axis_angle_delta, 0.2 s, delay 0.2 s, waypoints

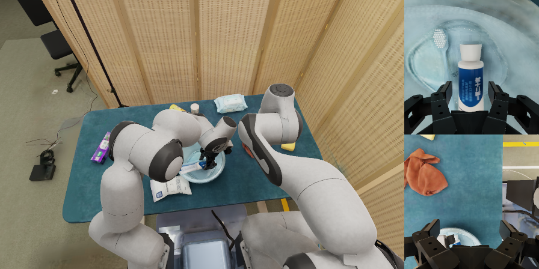R 338 -246 321, 3 -1 -100, -100 0 -2, 85. L 393 -13 59, -12 35 -93, -94 -33 0, 52. Camera -134 0 1126, 55 -1 -83, -4 -100 -1

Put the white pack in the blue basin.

right position: -0.3 2.9 -1.4
left position: 0.3 -0.3 3.6; rotation: 0.05 0.18 -0.98 0.6
